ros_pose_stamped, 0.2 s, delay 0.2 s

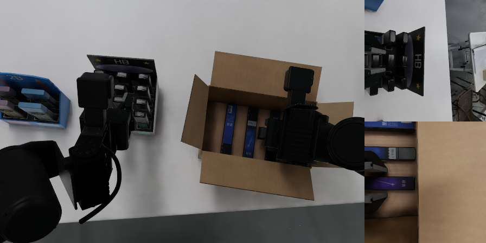R 481 -179 25, 18 -3 -98, -17 -99 0, 35. L 528 148 139, 71 -6 -70, -8 -100 0, 23. Camera 326 28 803, 24 -1 -97, 0 -100 0
right_pose: {position: {x: 0.4813, y: -0.1789, z: 0.0248}, orientation: {x: 0.992, y: -0.085, z: 0.093, w: 0.006}}
right_gripper: {position: 0.0349}
left_pose: {position: {x: 0.5282, y: 0.1481, z: 0.1387}, orientation: {x: 0.922, y: -0.037, z: 0.385, w: 0.015}}
left_gripper: {position: 0.0226}

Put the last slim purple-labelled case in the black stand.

right_pose: {position: {x: 0.4817, y: -0.1794, z: 0.0232}, orientation: {x: 0.991, y: -0.089, z: 0.095, w: 0.009}}
right_gripper: {position: 0.0100}
left_pose: {position: {x: 0.5283, y: 0.1471, z: 0.1371}, orientation: {x: 0.922, y: -0.034, z: 0.385, w: 0.016}}
left_gripper: {position: 0.0376}
